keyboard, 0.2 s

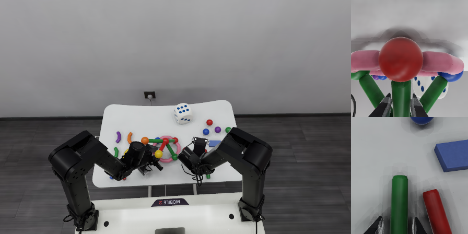R 101 908 372, 12 78 61, 98 0 -19, 27. L -79 868 376, 56 61 56, -70 -1 71, 17. Camera 925, 0 84 54, 100 1 0

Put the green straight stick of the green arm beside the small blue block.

L> x17
